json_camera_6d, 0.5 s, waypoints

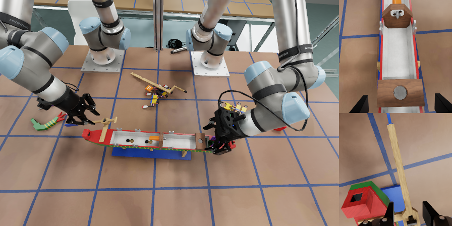R -323 24 610, 30 52 80, 22 -86 47, 40. L 146 109 588, -56 40 73, 4 -86 50, 85. Camera 706, 6 -50 -86
{"right": {"position": [-0.323, 0.024, 0.610], "rotation": [-0.929, -0.037, 0.368, 0.220, -0.856, 0.467], "gripper": 0.040}, "left": {"position": [0.146, 0.109, 0.588], "rotation": [-0.830, -0.307, -0.465, 0.038, -0.864, 0.502], "gripper": 0.085}}

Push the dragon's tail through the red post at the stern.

{"right": {"position": [-0.417, 0.018, 0.634], "rotation": [-0.658, -0.526, 0.539, 0.752, -0.500, 0.431], "gripper": 0.039}, "left": {"position": [0.146, 0.109, 0.587], "rotation": [-0.830, -0.313, -0.461, 0.044, -0.861, 0.506], "gripper": 0.085}}
